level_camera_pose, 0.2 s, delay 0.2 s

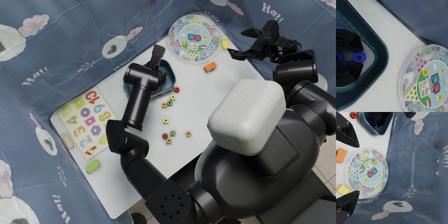R 278 910 531, -62 57 54, 64 -4 77, 92. L -40 1121 478, 18 88 44, 93 -1 -37, 27. Camera 1157, 0 97 23, 100 0 0
R569727383438557554564496577092 L490780369518588544593499463027

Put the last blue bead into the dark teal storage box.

L490780370518588544593499464010
